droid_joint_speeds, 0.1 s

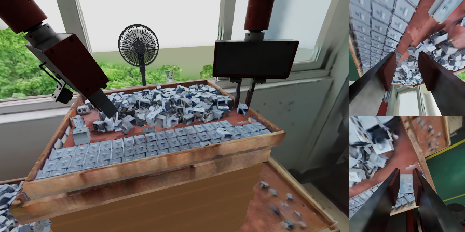R joints 55 77 -21 -77 -37 -99 -96, 427 -263 40, 0 -1 -100, -44 -90 1, 19. L joints -59 78 21 -79 34 -74 -2, 420 65 73, 21 -35 -91, 85 53 -1, 34. Torso joints 338. Base. Head -14 30. Camera 85 -11 223, 85 -18 -49, -22 -97 -2

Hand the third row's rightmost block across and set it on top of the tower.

[0.00, 0.00, 0.00, 0.01, 0.00, 0.00, 0.01, 1.00, -0.06, 0.04, 0.04, -0.01, -0.01, 0.03, -0.19, 0.64, 0.000, 0.000, 0.000, 0.00, 0.00, 0.00]
